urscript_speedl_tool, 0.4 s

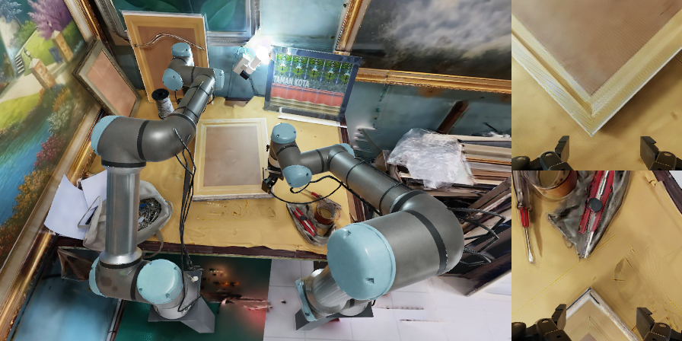R 97 922 575, -2 100 2, -65 0 -76, 78. L -269 919 990, 1 100 -1, -65 0 -76, 78. Camera 1053, 2 82 57, 100 -2 0

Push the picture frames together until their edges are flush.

halt
